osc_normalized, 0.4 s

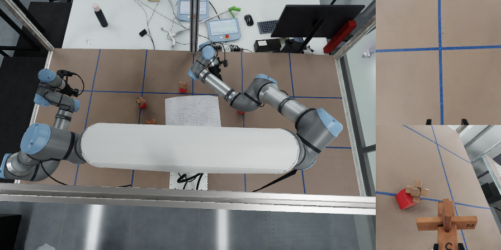R 543 -214 219, -69 -43 -57, -70 22 68, 27. L 449 787 266, 10 4 -99, -5 -100 -4, 41. Camera -181 -4 1635, 30 1 -95, 3 -100 -1

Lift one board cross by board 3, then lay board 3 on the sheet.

[0.000, 0.380, 0.438, -0.035, 0.013, -0.515, 1.00, 0.000, 0.000, 0.000, 0.000, 0.000, 0.000, 0.06]
